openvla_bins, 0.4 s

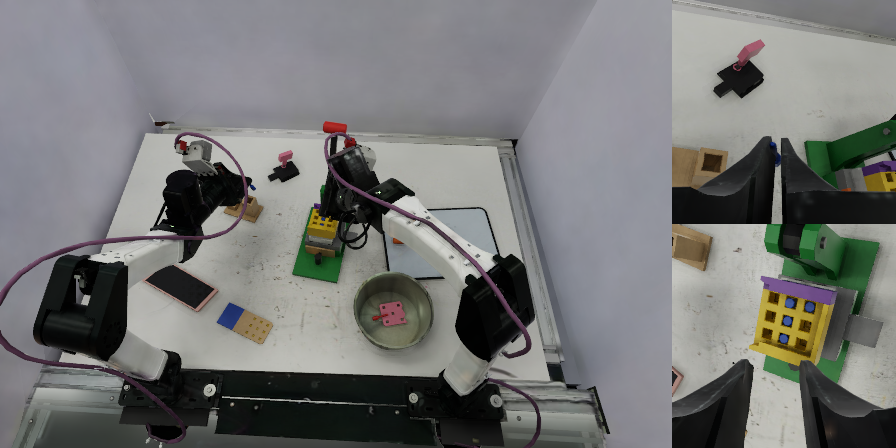R -10 -31 906, -30 -13 94, 93 19 32, 30. L -218 -106 956, 38 -66 64, 87 1 -50, 4. Camera 935, 1 -54 -84

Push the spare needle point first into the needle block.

136 124 110 124 82 158 86 155 134 99 119 168 90 0
